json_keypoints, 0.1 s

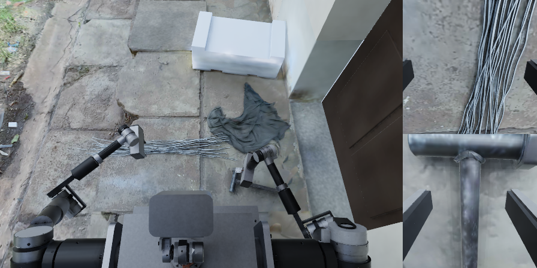R 410 -239 112, 2 8 -100, 97 -23 0, 46. L 556 288 162, 14 -9 -99, 98 12 13, 71. Camera -27 -42 1412, 47 2 -88, 0 -100 -2
{"right": {"points": [408.0, -249.1, 232.0, 378.0, -231.2, 112.5, 442.0, -246.6, 112.3]}, "left": {"points": [538.5, 298.5, 280.2, 600.8, 293.6, 168.1, 511.0, 282.8, 155.8]}}

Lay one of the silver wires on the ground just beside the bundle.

{"right": {"points": [409.0, -248.5, 235.1, 378.7, -231.1, 115.6, 443.2, -247.1, 115.4]}, "left": {"points": [538.6, 298.4, 280.3, 601.2, 293.5, 168.2, 510.8, 282.7, 155.8]}}
